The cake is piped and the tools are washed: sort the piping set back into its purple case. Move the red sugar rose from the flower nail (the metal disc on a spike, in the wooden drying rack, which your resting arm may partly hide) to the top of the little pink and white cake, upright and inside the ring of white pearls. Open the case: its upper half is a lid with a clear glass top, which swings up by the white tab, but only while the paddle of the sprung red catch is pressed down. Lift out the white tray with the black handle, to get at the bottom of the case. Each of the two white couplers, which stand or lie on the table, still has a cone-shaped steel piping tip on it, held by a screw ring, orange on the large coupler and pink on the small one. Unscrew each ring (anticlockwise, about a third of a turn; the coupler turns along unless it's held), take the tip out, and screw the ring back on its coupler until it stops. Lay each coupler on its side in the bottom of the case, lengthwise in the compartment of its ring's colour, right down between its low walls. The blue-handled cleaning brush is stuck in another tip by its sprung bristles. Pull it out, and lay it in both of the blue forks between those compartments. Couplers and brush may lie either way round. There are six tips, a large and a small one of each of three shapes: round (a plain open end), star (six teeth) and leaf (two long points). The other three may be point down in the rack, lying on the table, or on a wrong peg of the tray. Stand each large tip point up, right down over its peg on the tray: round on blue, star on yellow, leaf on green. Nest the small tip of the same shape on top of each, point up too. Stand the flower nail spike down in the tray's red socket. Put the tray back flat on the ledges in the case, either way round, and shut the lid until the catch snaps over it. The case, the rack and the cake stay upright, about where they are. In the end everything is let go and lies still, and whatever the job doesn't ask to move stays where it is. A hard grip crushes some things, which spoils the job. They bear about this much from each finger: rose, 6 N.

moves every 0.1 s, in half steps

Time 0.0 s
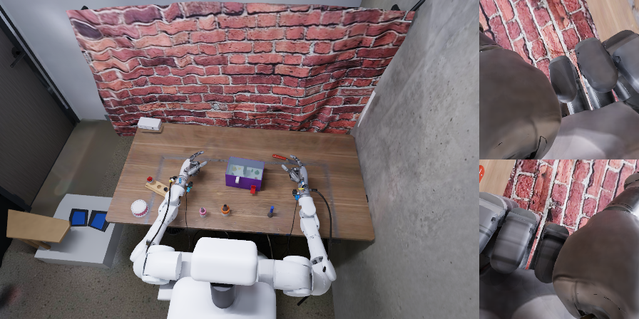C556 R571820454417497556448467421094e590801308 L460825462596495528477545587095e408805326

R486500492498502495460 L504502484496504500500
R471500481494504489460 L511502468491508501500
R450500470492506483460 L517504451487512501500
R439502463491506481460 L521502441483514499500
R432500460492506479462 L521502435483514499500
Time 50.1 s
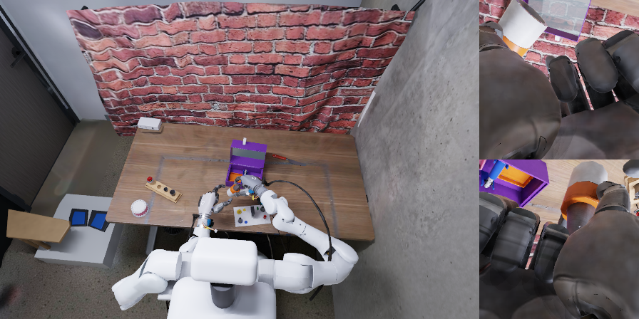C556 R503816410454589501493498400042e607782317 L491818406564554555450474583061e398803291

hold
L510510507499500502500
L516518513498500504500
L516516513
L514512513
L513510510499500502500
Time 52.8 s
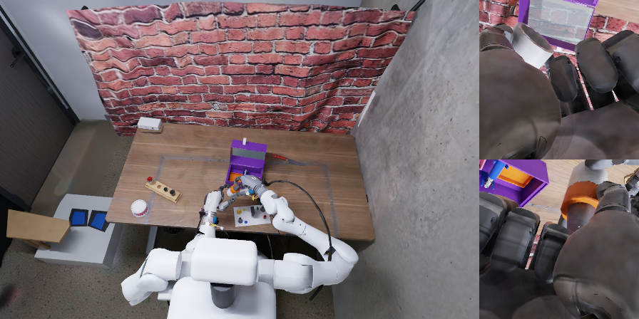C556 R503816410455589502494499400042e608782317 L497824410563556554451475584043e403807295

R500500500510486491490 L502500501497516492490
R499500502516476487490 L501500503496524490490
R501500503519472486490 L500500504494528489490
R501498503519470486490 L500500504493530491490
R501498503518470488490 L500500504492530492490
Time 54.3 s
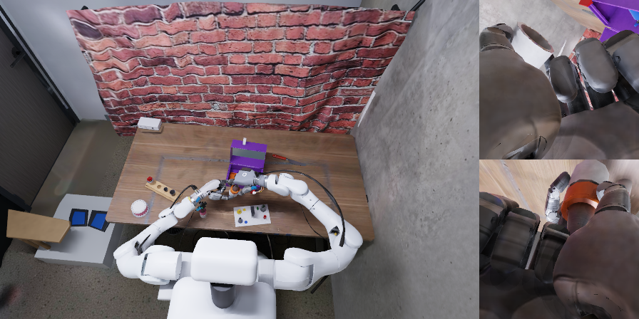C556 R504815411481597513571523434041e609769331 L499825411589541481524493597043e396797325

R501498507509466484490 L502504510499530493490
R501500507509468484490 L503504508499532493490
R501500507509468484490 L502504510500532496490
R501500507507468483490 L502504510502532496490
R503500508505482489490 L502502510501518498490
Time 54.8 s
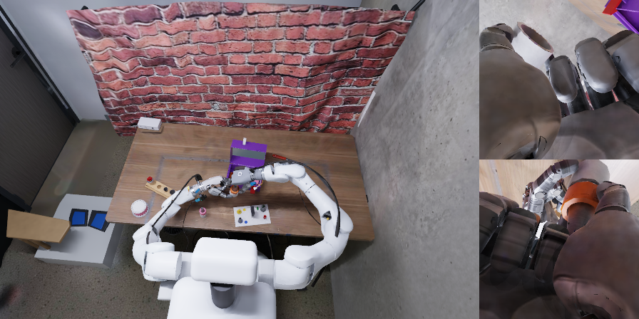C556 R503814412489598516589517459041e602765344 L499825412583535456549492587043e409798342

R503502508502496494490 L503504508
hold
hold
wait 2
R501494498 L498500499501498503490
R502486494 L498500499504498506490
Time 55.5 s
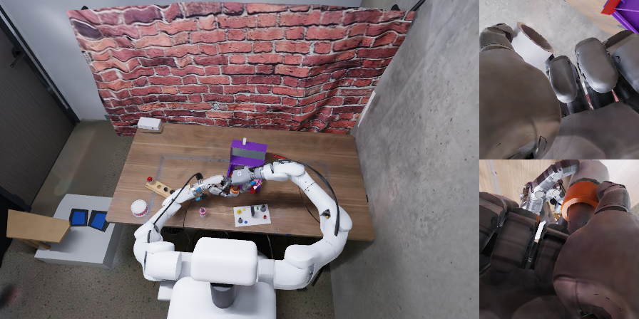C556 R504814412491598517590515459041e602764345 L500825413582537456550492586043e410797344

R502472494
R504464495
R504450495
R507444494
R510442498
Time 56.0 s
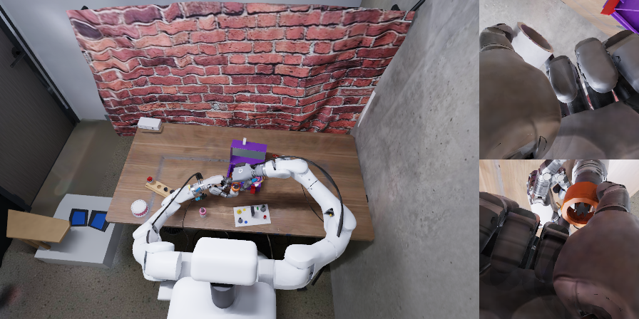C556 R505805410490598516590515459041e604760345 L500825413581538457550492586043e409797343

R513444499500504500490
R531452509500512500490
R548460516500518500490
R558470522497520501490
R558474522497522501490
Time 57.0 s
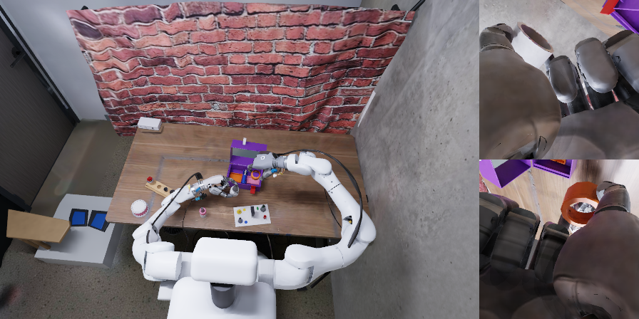C556 R530792419495599514572513432041e615751332 L500825413582539457550492586043e409797343

R553528518496526500490
R540546513496526500490
R531556509496526500490
R519564501495522502490e506526470 Le508506497
R515568500496522500490e502532475 Le508508497
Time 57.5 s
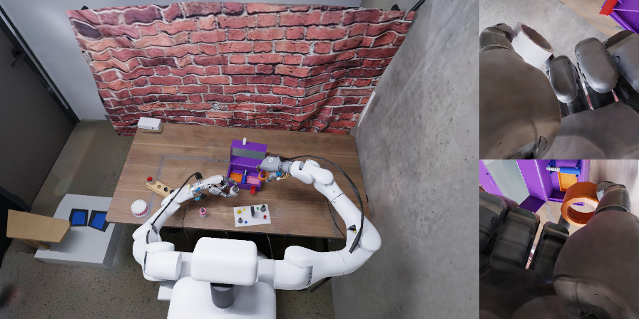C556 R539802423498599512556511418041e618752324 L499825413581539457550492586043e409797343

R511568500496522500490
R509564499495520502490
R512566498495520502490
R513570499494522500490
R512572497494522500490
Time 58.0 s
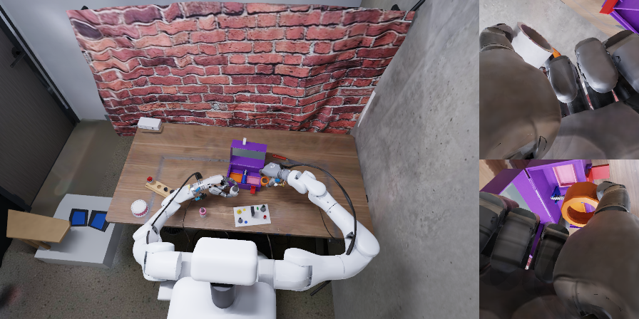C556 R543820424500600509537508407041e618759320 L499825413582539457549492587043e409798342

R510570498496520500490
R508572497496520500490e490544487
R508570497495520502490e486548487
R510568498495522502490
R514566502496522500490
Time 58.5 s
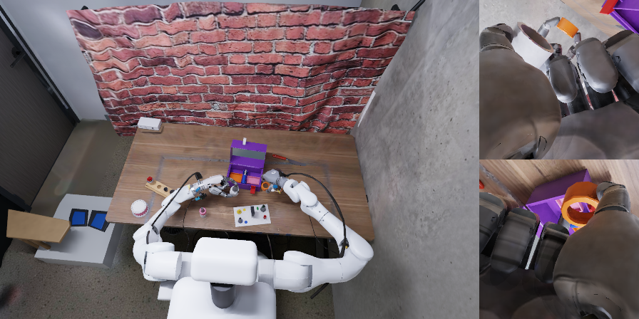C556 R545836425501600506519506402041e615768317 L499825413582539457550492586043e410798342

R513572501496522500490
R513578499494524500490
R514576497493524501490
R510568496495518502490
R510558498496512500490
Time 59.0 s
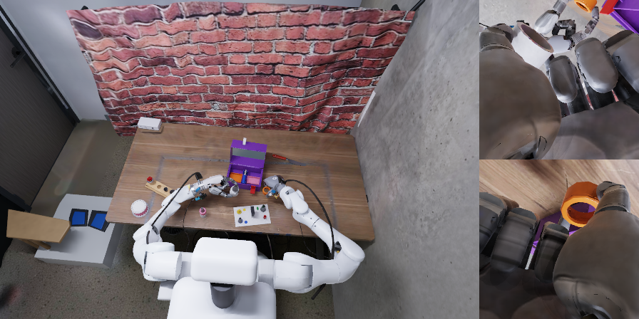C556 R548852426501600502501502400041e611776317 L499825413582539457550492586043e410798342

R507546499496510498490
R507536499498508499490
R505528498
R503524497
R503520499
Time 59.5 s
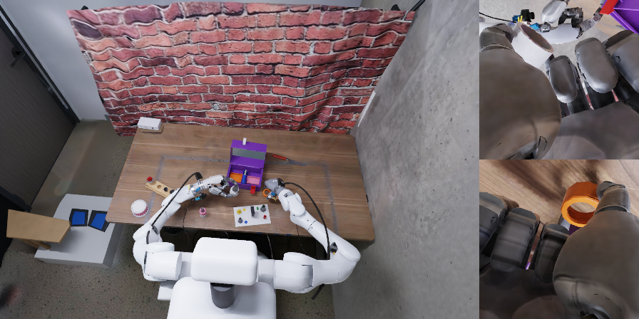C556 R549859426501600502496502400041e609780317 L499825413582539457550492586043e410798342

R500520496
R502520496
R502520496
R502518496
R502512496 Le508506497
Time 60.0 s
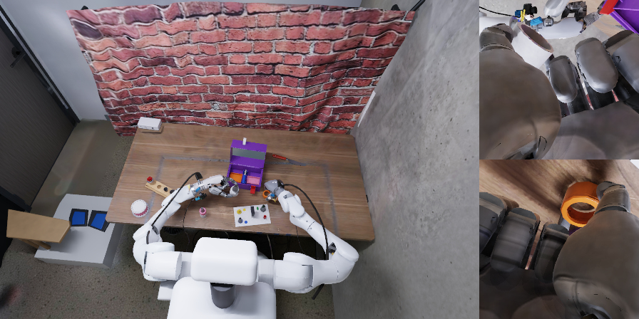C556 R549863426501600501496501400041e608781317 L500825413581539457550492586043e410798342

R499508497 Le508506497
R501504498
hold
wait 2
R501502498500502500522
R501502498500502500522
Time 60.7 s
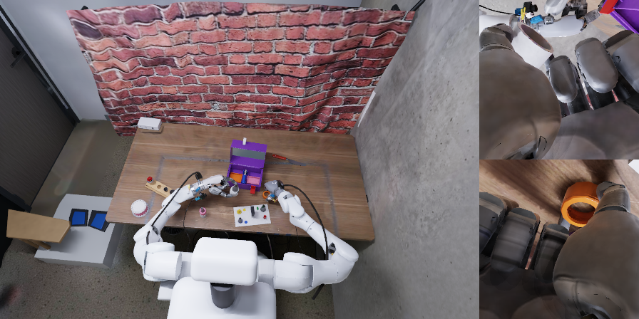C556 R549864426501600501496501400048e608782317 L499825413582539457549492587043e410799342

R500500500500500500519
hold
hold
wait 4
R500470500
R500442500
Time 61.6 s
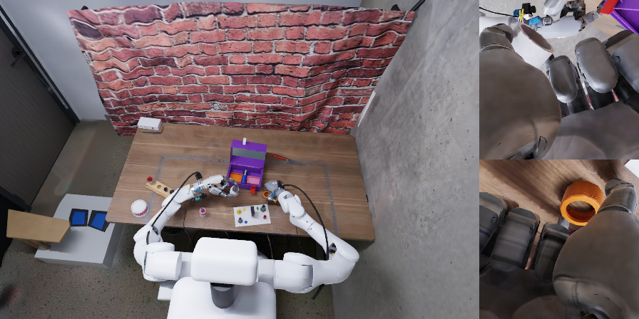C556 R549861425501600500496500400057e609779316 L499825413582539457550492586043e410799342

R506412492504490502500
R512398481505482504500
R509392473505474504500
R496390468507470505500
R481408473506474502500
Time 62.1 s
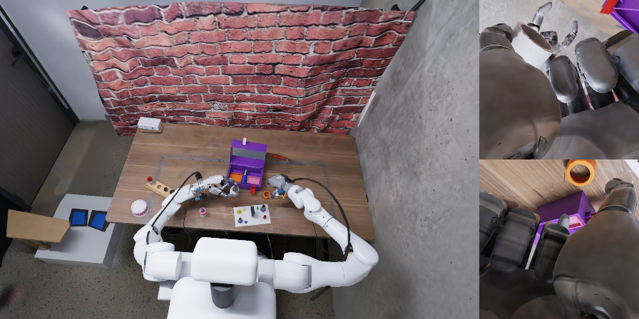C556 R551837419498600503514504401057e618764311 L499825413582539457550492586043e410799342

R473426482506480502500
R462440482505480504500e504492491
R463442484506482502500e500500494
R461446484504484502500
R459446483504482502500
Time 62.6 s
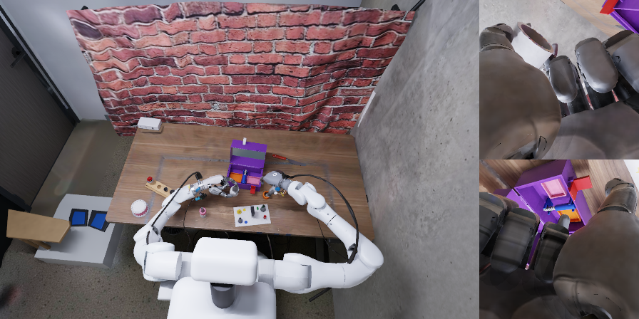C556 R542822415495600506530507405057e620760310 L499825413582539457550492586043e410799342

R457448484504482502500
R455448488504482500500e494518508
R449452487506482500500e488530512
R448454489506482502500
R448460489504482500500
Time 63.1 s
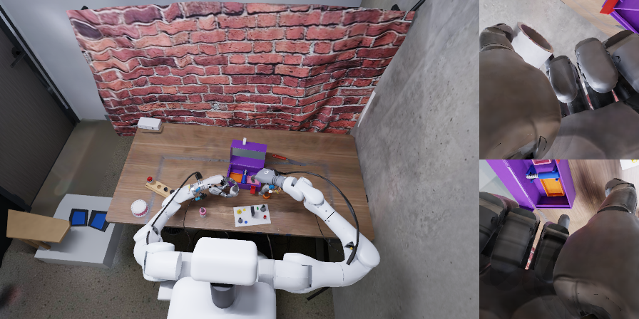C556 R531812412493599508543511410057e618763313 L499825413582539457550492586043e410799342

R446460490504482500500
R439462489506482500500
R436462488506480500500e477528538
R456476490503486499500e482522527
R459476494503488499500
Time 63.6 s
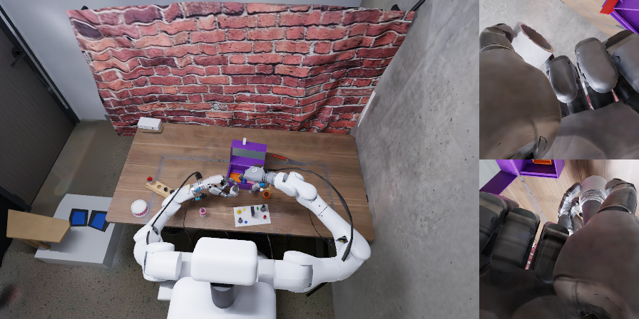C556 R517803409491599511556514418057e614768321 L499825413582539457550492586043e410799342

R457474495504486500500
R454474491504484500500
R466480494503488499500
R473484497503492499500
R479500498
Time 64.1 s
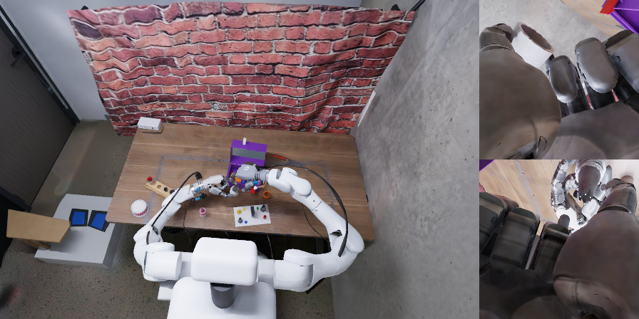C556 R508797408491599514564517425057e610770328 L499825413582539457550492586043e410799342

R485512500501496498500
R487518499
R489516500500496500500
R489514500
R491514501
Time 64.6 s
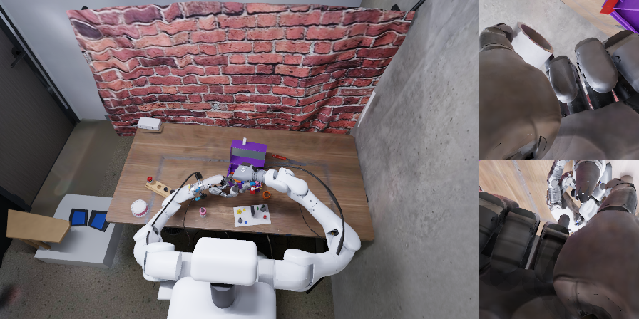C556 R505800408491599514566517426057e608772330 L499825413582539457550492586043e410799342

R491514501500496500500
R494508500
R498504499
hold
hold
hold
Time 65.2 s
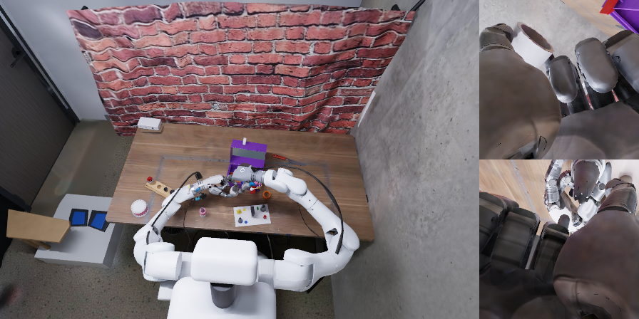C556 R504801408490599514567517427057e607773330 L499825413582539457550492586043e410799342

R499516502500500500486
R497526503500500500486
R497528501498500499494
R498524499
R497520501
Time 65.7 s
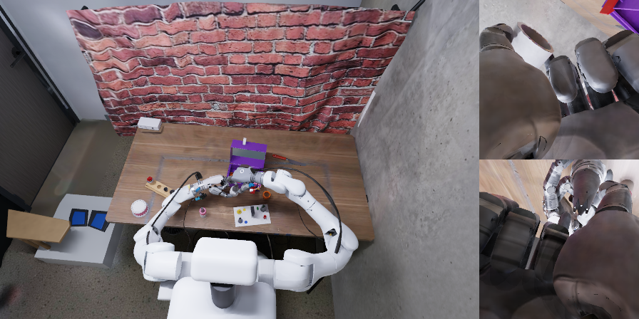C556 R504806409491599514567517427045e607774330 L499825413582539457550492586043e410799342

R498518499
R498518499
R497518501
R497518501
R498514499
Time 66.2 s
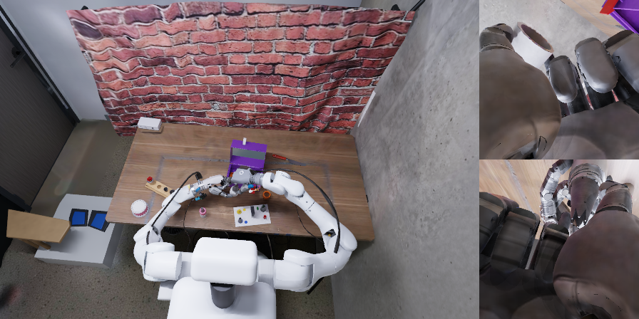C556 R503809410491599514567517427045e606775330 L499825413582539457550492586043e410799342

R499508497
R499504497
hold
hold
R499502497500500500460
R500500500500500500460
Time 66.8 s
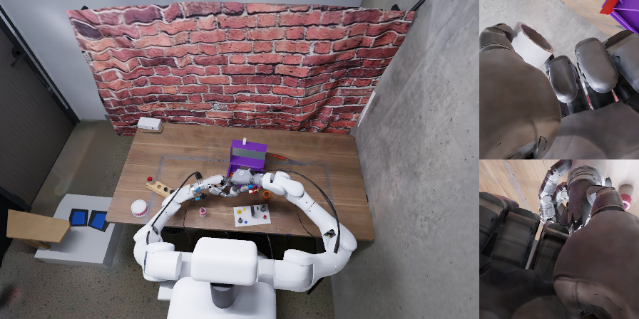C556 R503810410491599514567517427022e606776330 L500825413582539457550492586043e410799342

R500500500500500500481
R500500500500500500482
R500500500500500500482
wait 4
R502480496
R503460493
R503464497 L485500500500500504490
R501484503 L468498498502498510490
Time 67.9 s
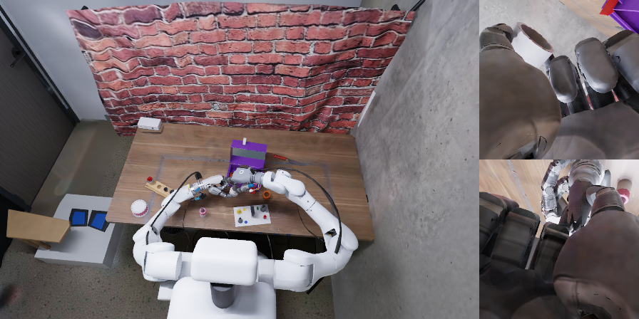C556 R503806409491599514567517428022e607774330 L498825413581540457550493586043e408798341

R501498503 L448496495505496515490
L439496491506494518490
R504510500 L433494489507494518490
R505520498498500499490 L429494487508496521490
R503518497 L458494491505498513490
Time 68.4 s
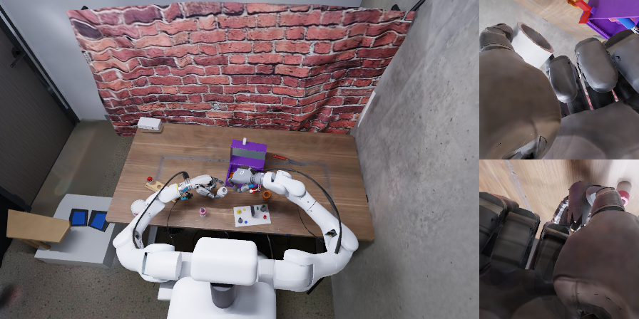C556 R504807409491599513567516427022e607774330 L482824411575555463546496588043e392790333

R503526497496500498490 L457494493503496512490
R504536495496500498490 L442498488506496518490
R506546492494500498490 L426498490507494520490
R507548490494500498490 L430492492507494520490
R508550492495500496490 L429496489506494522490
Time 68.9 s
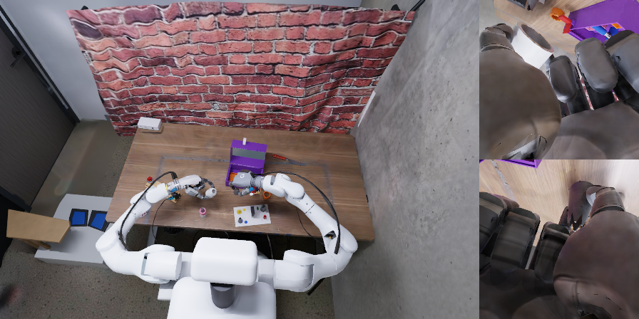C556 R505816407493599510567513427022e606776328 L467823409567567469543498590043e382780327

R506544492495500496490 L439496491507496518490
R507550490493500497490 L468498493504498510490
R507558490493500497490 L493500495
R509572489493500497490 Le503510493
R508576486491500496490 Le505514493
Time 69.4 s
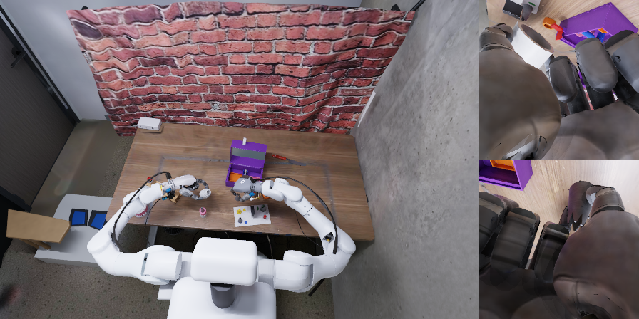C556 R507830406496600505567507426022e605779327 L461822408563572472542499591043e378774323

R507558488493500497490
R507554490493500497490
R508556491495500496490
R509558489493500495490
R505548489494500498490
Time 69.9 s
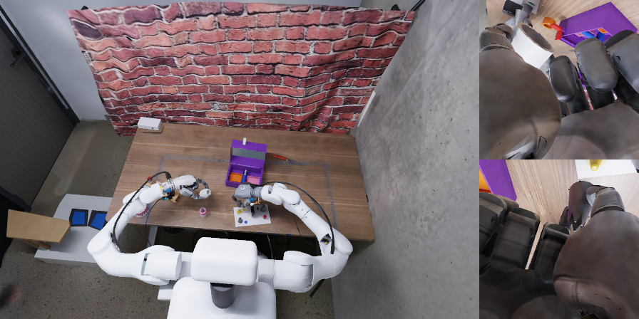C556 R509843403499600501568501426022e604782326 L461822408563572472541499591043e378775323

R502530494
R502526496
R501524498
R501524498
R502520496 Le504512495
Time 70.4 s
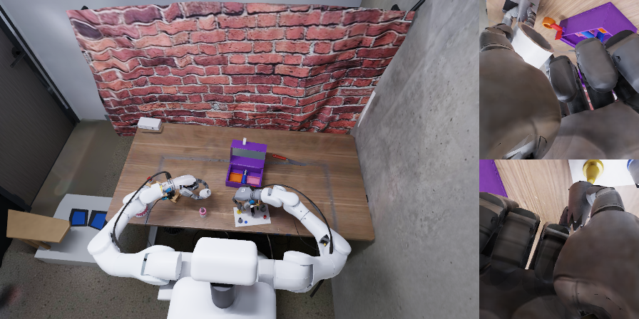C556 R509849403499600500567500426021e602784326 L461823408563572472542499591043e378775323

R499518497 Le504512495
R501518498498498499490
R499518497
R502514501
R500506500
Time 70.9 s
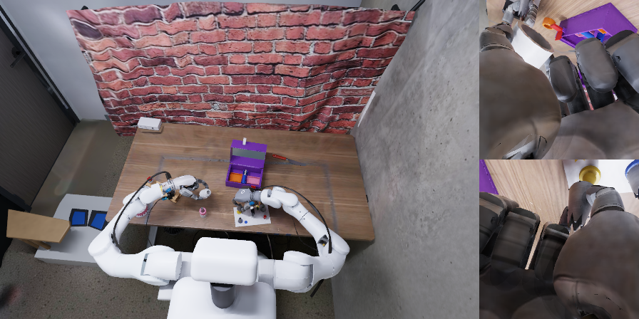C556 R509853403500600499568500427021e602784326 L461823408563572472541499591043e378776322

hold
hold
hold
hold
R497506497503500497490
R495510491507500494490
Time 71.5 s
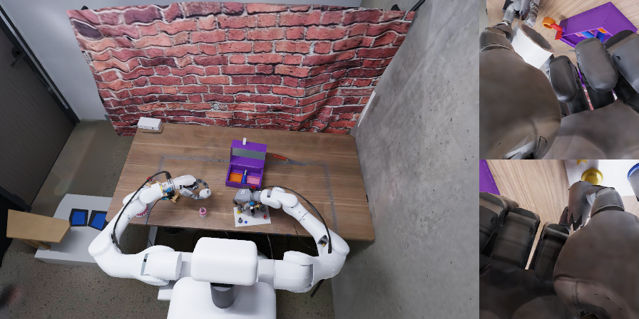C556 R510853403502600501568500427021e601785325 L461822408563572472541499591043e378777322

R492518488
R495524491
R501524498
R501514498
R501512498
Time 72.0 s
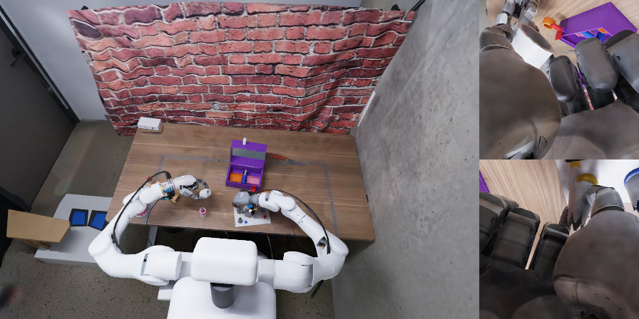C556 R509857402502600502568500427021e601786324 L461822408563572472541499591043e378777322

R501514498
R501518498
R499518497
R499516497
R501510498
